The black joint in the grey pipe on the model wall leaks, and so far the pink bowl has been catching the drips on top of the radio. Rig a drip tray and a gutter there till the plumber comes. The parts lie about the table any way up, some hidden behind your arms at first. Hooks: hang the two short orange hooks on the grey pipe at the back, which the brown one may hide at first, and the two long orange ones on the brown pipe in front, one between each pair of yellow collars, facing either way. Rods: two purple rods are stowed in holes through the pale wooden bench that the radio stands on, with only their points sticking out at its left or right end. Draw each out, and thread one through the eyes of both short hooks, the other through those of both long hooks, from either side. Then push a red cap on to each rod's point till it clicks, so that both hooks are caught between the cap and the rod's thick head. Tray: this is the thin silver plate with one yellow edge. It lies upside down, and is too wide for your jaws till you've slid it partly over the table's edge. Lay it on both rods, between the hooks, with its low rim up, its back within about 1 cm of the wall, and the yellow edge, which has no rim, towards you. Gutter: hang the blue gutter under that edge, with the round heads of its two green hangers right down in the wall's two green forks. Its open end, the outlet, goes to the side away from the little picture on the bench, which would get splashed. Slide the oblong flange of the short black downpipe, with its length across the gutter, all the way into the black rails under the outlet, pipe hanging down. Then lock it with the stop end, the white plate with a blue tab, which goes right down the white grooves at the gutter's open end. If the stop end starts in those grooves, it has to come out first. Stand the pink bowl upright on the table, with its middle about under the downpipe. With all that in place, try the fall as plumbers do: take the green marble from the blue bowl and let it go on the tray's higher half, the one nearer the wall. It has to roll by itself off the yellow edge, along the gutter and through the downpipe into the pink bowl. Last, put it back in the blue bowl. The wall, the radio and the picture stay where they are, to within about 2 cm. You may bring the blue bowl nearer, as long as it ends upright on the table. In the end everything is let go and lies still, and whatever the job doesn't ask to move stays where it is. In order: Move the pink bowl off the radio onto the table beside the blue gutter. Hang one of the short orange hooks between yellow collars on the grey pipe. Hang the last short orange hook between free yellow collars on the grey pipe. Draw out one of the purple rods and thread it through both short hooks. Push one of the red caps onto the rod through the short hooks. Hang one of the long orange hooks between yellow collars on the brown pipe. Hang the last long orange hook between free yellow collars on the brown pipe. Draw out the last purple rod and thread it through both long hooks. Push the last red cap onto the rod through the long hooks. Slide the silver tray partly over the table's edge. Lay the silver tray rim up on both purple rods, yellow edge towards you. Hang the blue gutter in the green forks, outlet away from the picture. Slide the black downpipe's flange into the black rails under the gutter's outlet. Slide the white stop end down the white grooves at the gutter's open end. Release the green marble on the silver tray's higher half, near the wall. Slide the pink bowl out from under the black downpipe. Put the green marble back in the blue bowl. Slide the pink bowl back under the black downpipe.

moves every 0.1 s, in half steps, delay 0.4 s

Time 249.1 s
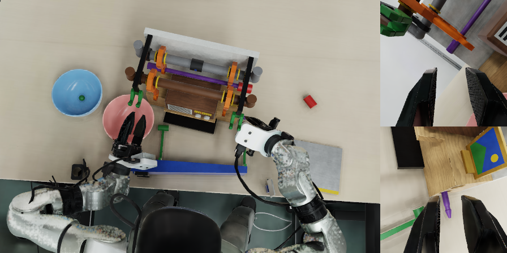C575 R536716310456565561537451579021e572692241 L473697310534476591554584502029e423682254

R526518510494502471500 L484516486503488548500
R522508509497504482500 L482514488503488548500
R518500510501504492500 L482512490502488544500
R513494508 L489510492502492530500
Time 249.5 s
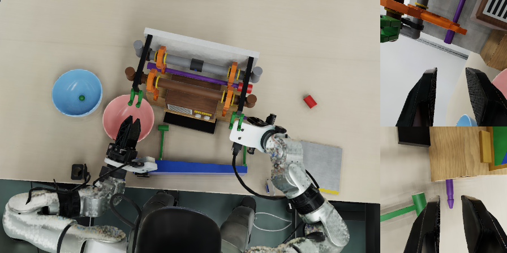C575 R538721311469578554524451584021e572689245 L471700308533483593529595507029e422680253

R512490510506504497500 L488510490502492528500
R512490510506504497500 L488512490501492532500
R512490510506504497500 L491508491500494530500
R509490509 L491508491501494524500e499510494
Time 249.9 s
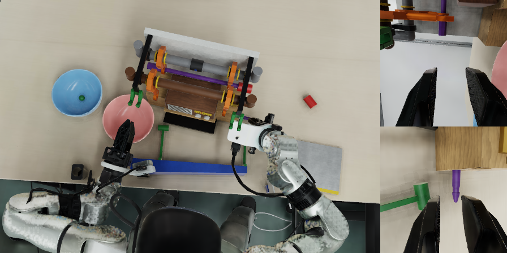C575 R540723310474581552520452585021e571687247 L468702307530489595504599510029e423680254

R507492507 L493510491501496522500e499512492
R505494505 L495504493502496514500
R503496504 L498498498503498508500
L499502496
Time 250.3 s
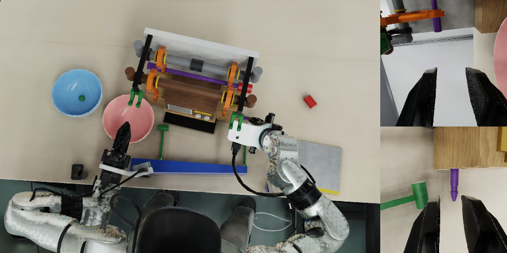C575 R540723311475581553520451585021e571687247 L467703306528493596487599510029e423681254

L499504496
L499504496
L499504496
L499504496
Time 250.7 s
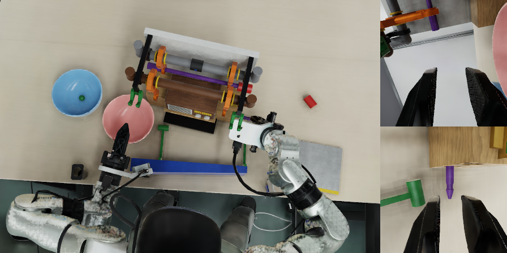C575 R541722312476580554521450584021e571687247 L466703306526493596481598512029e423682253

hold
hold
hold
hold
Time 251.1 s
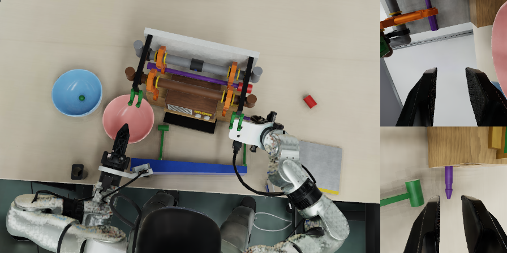C575 R541722312476580554521450584021e571687247 L466704305526494596481598511029e423683253

R497516508
R494526517
R492528517
R492526513
R493524511
R492522511
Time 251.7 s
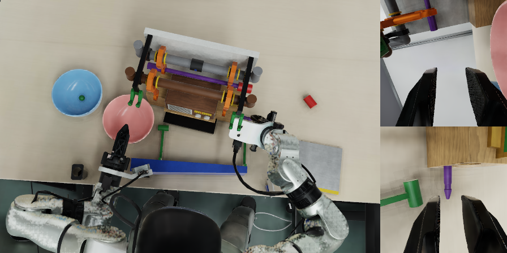C575 R541723313476580555522449583021e571688248 L466704305526494596481598511029e423683253

R493520509
R493512505
R493512505
R491512505
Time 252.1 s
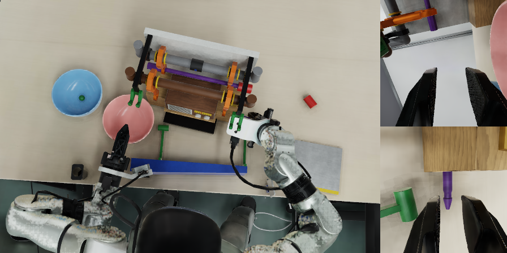C575 R540727316476580555522450584021e569690250 L466704305526494596481598511029e423683253

R491516507
R493514505
R492508503
R494504499
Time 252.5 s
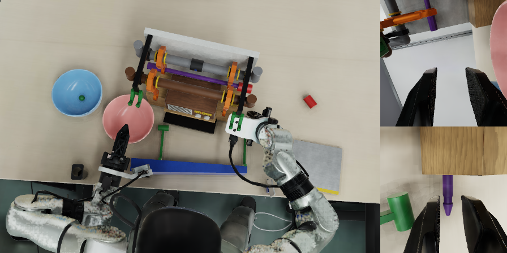C575 R540729317476580555522450584021e568690251 L466704305526494596481598511029e423682253

R492502499502498502480
R494502499500498502480
R493502497500496502492
R493502497500498500492
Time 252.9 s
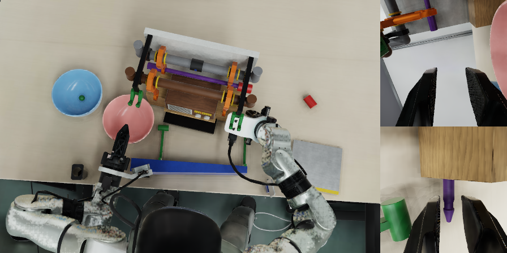C575 R540730318476580555522450584021e567691251 L466704305526494596481598511029e423682253

R496502499500498500492
R496502499
R498502498
hold
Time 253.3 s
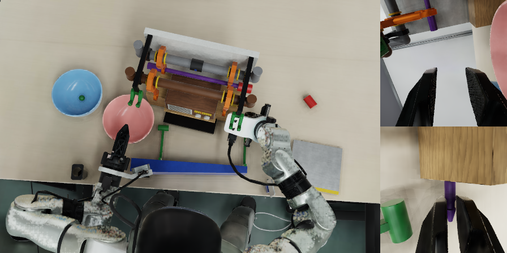C575 R539730318476580555521449583009e567691251 L466704305526494596481598511029e423682253

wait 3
R520502495
R541500490
R561500485
R571498486
R571498486
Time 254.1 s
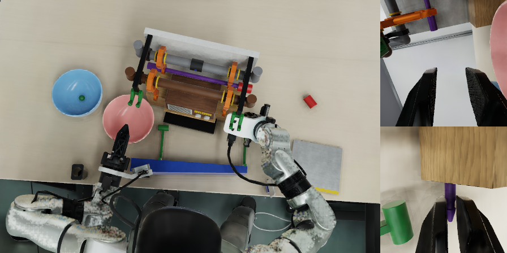C575 R539730318475579556520448583009e568691250 L466704305526494596481598511029e423682253

R573498486
R573496486504504501492
R573494486508504501492
R571492488512502498492
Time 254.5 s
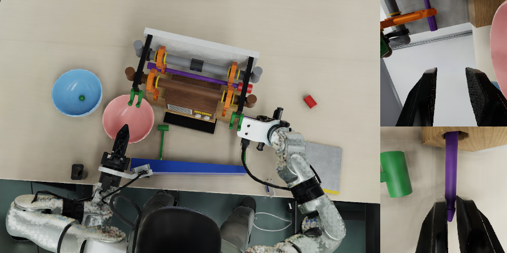C575 R550731315476580555519448584009e572689246 L466704305526494596481598511029e423682253

R571490490516502498492
R574490491518502497492
R575490489518502497492
R575490489518504497492
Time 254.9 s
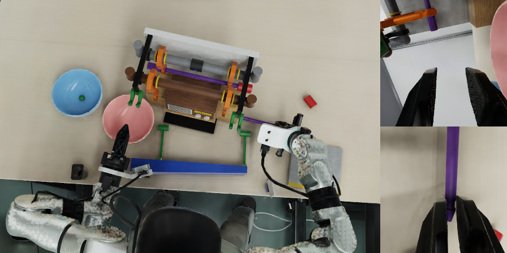C575 R562732312477579557519446582010e575686240 L466704305526494596481598511029e423682253

R577488489518504497492
R579488489518504497492
R581488488518504495492
R576484483516504496492
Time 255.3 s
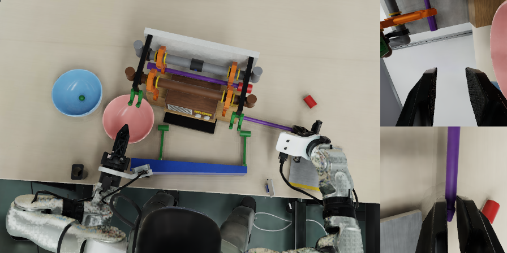C575 R573732309478573564518439577010e576685237 L466704305526494596481598511029e423682253

R568482478512504498492
R544464453501504504492
R523446434491502509492
R481426426484500518492
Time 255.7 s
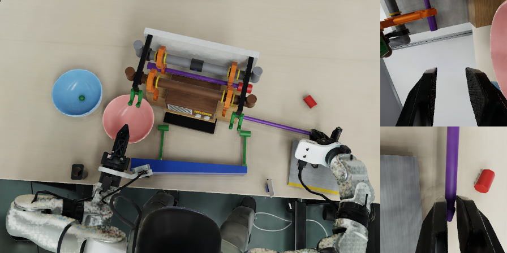C575 R585731307479568570517432571010e577684235 L466704305526494596481598511029e423682253

R452412436485500524492
R428428462487500522492
R414446494493500521492
R412458509494502517492e492432499
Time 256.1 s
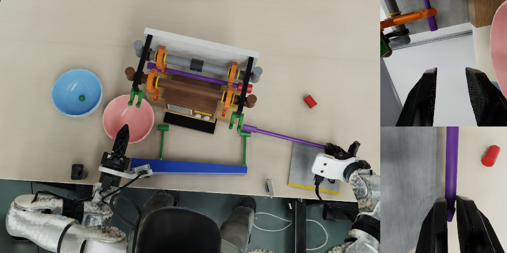C575 R591726294477573565519438576010e579677229 L466704305526494596481598511029e423682253

R447472508497504510492
R448478516499504508492
R441478525501504508492
R425488515493504507492
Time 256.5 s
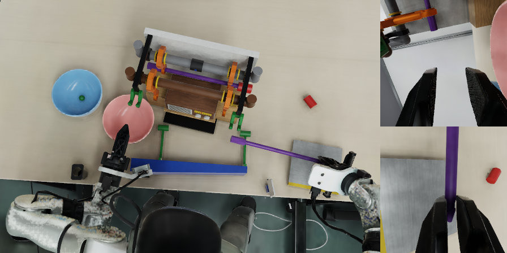C575 R577718286468577555523450583010e580663222 L466704305526494596481598511029e423682253

R453492511495506507492
R453496511495506505492
R446500516495506505492e475448552
R430510508486504504492e464430572
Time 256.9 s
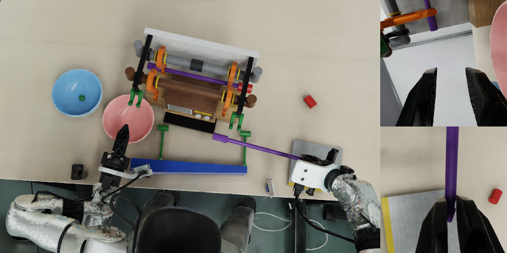C575 R565715288464577553524453585010e579657224 L466704305526494596481598511029e423682253

R443544484472512504492e453416581
R449578467461518508492e445422585
R445576471462516505492e449438580
R479574465464516501492e453450555
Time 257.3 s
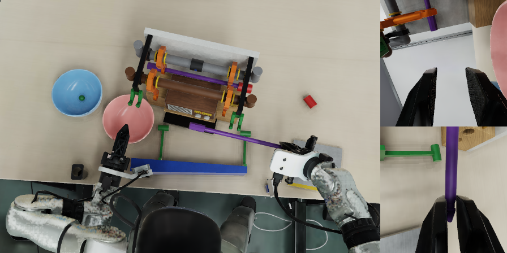C575 R551705297459570558520445581010e578656228 L466704305526494596481598511029e423682253

R490568471467520499492e463482536
R478552489474522502492e488548514
R452518505491510507492e500576500
R464474529511504507492e494550485
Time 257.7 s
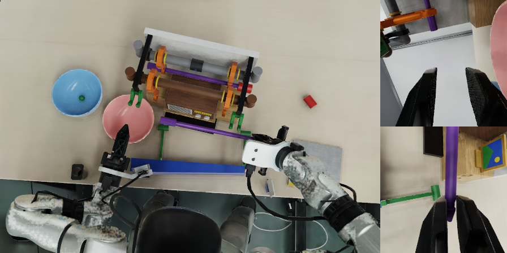C575 R537709296455574550521454586010e577653238 L466704305526494596481598511029e423682253

R484450543522500501492e485512480
R498468529514500498492e482498484
R506490513506502497492e481498482
R506494511e481500482
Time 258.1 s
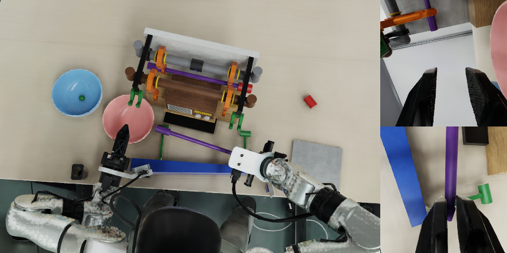C575 R532720291457580541530470590010e577656243 L466704305526494596481598511029e423682253

R505496509e481500482
R505498507e481500482
R505500503e481500482
Re481500482
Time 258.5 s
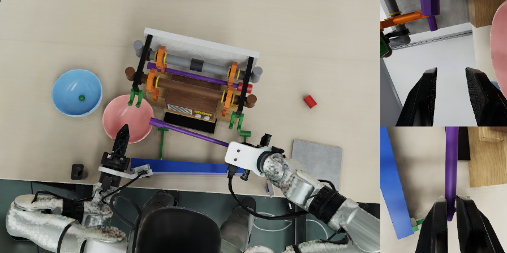C575 R531716294456578545529465589010e577658243 L466704305526494596481598511029e423682253

Re481500482
Re481500482
Re481500482
Re481500482
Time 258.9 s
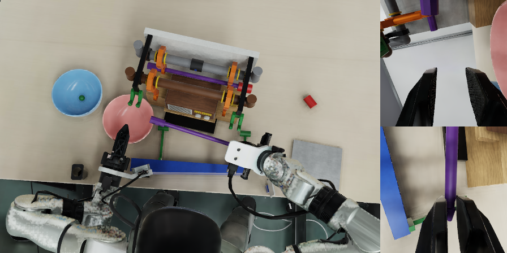C575 R531716295457578546529464589010e577658243 L466704305526494596481598511029e423682253

R483502507496500503492
R463504511494500503492
R451506513492502503492
R458502514492504503492
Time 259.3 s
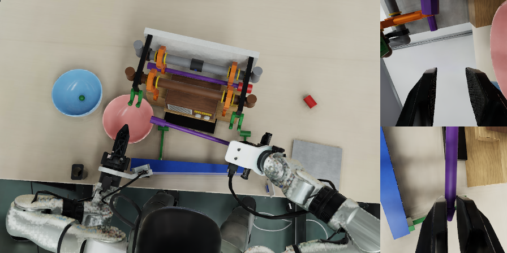C575 R531716295457578546530464589010e576658245 L466704305526494596481598511029e423682253

R465502513492504501492
R471500512494504501492
R477500509
R486500504
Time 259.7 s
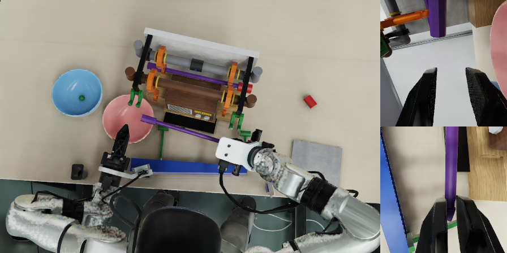C575 R524717297456579543529467590010e574659250 L466704305526494596481598511029e423682253

R486498504
R484498504
R481498507
R483498507
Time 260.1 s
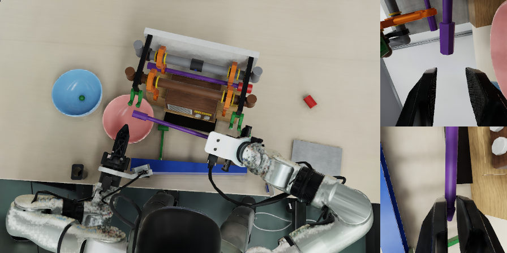C575 R520718298457580542530469590010e571660255 L466704305526494596481598511029e423682253

R483496507
R488496504
R492496503
R496496501
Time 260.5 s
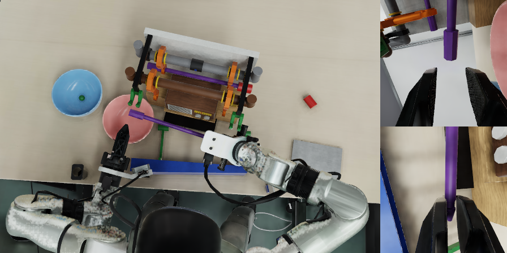C575 R518718299457580542530469590010e570660257 L466704305526494596481598511029e423682253

R496496501
R496496501
R496496501
R496496501
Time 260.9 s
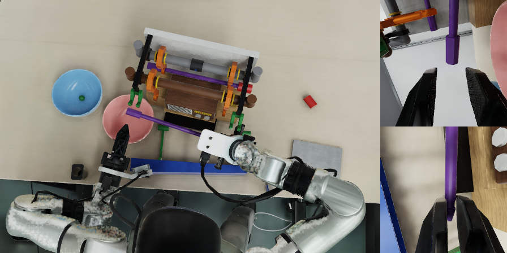C575 R517718299457580542530469590010e569661258 L466704305526494596481598511029e423682253

R498498500
hold
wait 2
L505498518498502500500
L507498531
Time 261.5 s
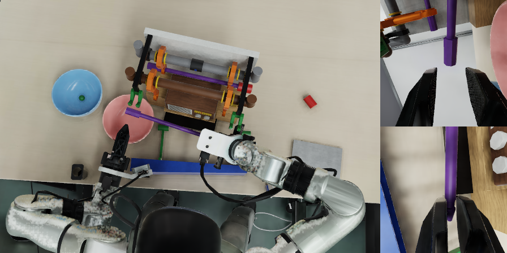C575 R516718300457580542530469590010e569661258 L466704305526494596481598511029e423682254

L505500532
L502504528496500501500
L506502525
L506500525
L503500522498502500500
L502498516
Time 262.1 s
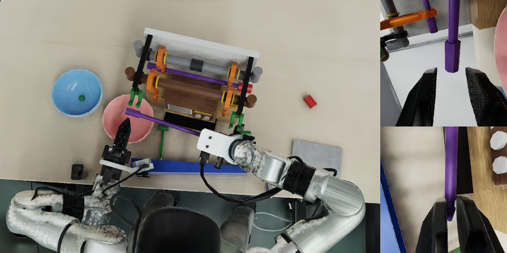C575 R516718300457580542530469590010e569661258 L467704310528495596481598510029e424681255

L504498514
L504498516
L503496520
L502498516
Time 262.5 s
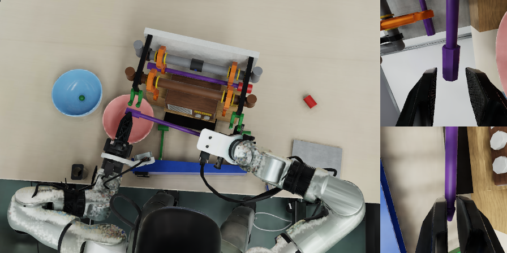C575 R516718300457580542530469590010e569661258 L468704313529497596480598509029e424681257

L502498512
L503498506
L503496506500498498478
L501496504502498498478
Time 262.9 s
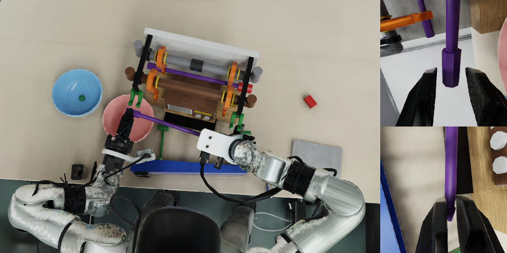C575 R516717300456580542530469590010e569661258 L468704315529497596480598509029e425681258

L501496504502498498490
L501496504502500500491
L500496502500500500491
L500496502500500500491
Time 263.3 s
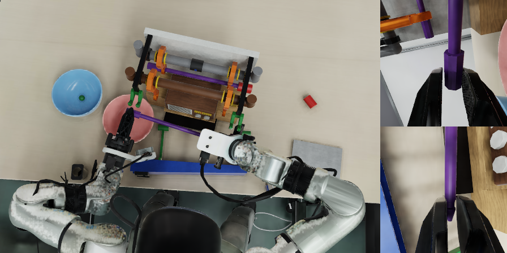C575 R516718300457580542530469590010e569661258 L469704316529497596481598509017e425681258

hold
hold
hold
hold
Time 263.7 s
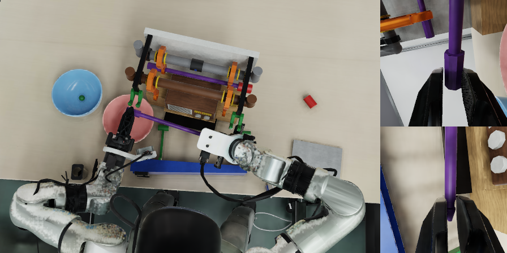C575 R516717300457579542531469590010e569661258 L469704316529497596481598509016e425681258

R500500500498500500516
R500500500498500500516
R500500500500500500512
hold
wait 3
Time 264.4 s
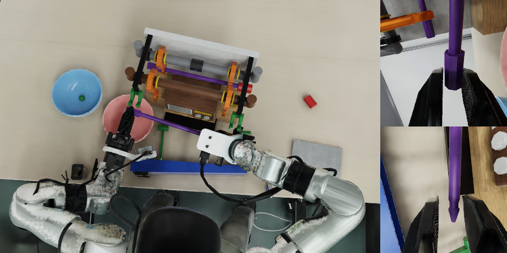C575 R516718299456580541530470591024e569661259 L469703316529497596481598509016e425681258

R509484493
R518468485
R519464479
R515468476
R508482483
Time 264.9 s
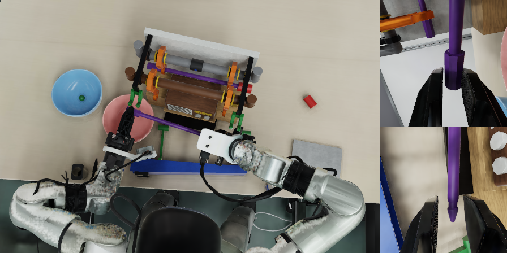C575 R517717300457579542531469590024e570660257 L469703316529497596481598509016e425681258

R503494490
R499502494
hold
hold
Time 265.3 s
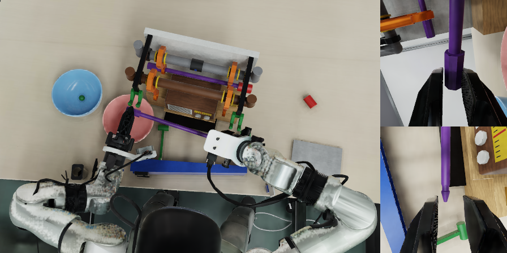C575 R520710297456579543531468590024e572656253 L469703316529497596481598509016e425681258

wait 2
R505498495500508502500 L476500501
R511496494503516504500 L452498503497498496490
R515496490505522503500 L430494506497498494490
R514498488505522505500 L428492508497500490490
R514500488503520506500 L430492508497500490490
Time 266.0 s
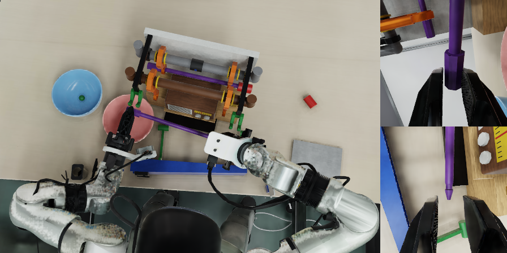C575 R520710296457579543532469590024e573656252 L468703316529497596481598509016e424679257

R514500488503522506522 L431494510496500488490
R513498490505522505522 L425494513496498488490
R512500488505522505512 L423494513497496490490
R512500488503522506500 L422492519495496491490
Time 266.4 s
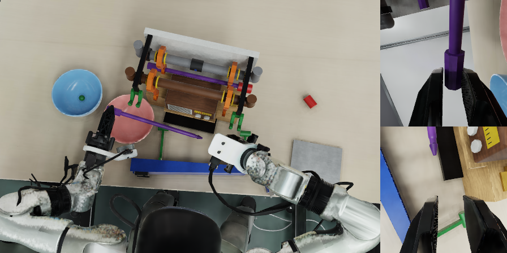C575 R523709295461577551544467584024e574656249 L454702317527498596482598507016e421670252

R515500490503522508500 L419490524494496489490
R515500490503522508500 L417490526495496491490
R515502492503522506500 L418488532494494489490
R515502492503522506500 L417484538494494489490
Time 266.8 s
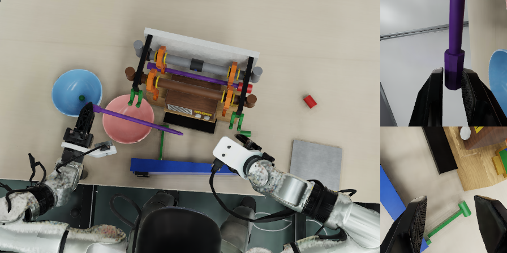C575 R526709294467574559556466575046e575656246 L443701319527499596488599504016e420665249

R517504492503522506500 L419484540496494488490
R521506491503526508500 L443482557499494492490
R523506491505530507500 L464478572499494496490
R517506492503522506500 L478478560502494498490
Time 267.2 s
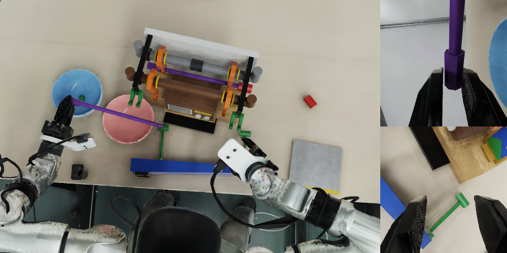C575 R529708293472571565567465566046e576656243 L430700324526502597494600500016e421665250

R519506493503524506500 L488482544502494502490
R525506494503530508500 L505488538
R534510495505538509500 L506488527
R536510499506542511500 L492490515
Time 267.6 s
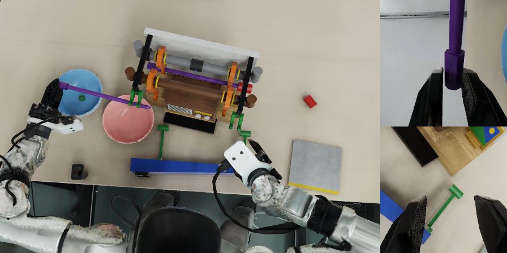C575 R532708292480567571577466553046e577656240 L425699334526502597499600498016e422670254

R539512503508544511500 L487492506
R539512506508544511500 L489490506
R540514510508542511500 L491490505
R543516516508544511500 L490490503
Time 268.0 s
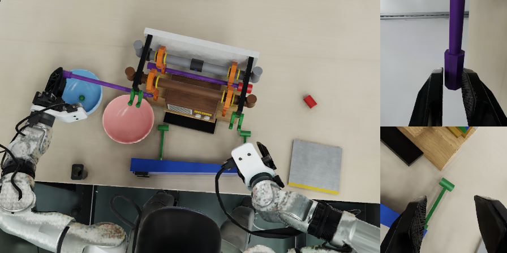C575 R538708292493563577588468535046e578658239 L427698338526503597498600498016e423672256

R546518522507544509500 L492492503
R546518526507544509500 L496496503
R551520529509544509500e498538512 L496496501
R551524529507544509500e498542512
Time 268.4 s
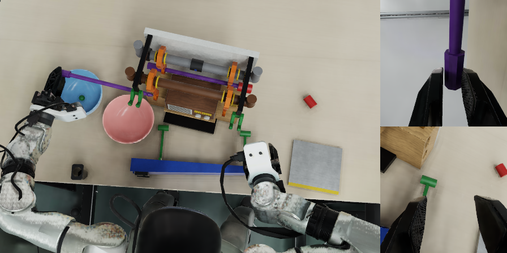C575 R544710294509560580596473509046e578661240 L426698339525502597497600498016e423672256

R550518537511544508500
R551512545513544508500
R553520545511544508500
R557524546509546509500
